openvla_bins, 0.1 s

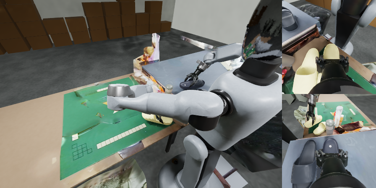R 444 -91 1158, -54 74 40, -30 -61 73, 85. L 190 207 975, 53 76 39, -33 61 -72, 81. Camera 850, 0 -77 -64

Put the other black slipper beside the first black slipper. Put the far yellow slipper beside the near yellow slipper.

128 128 128 128 128 128 110 127 128 128 128 128 128 101
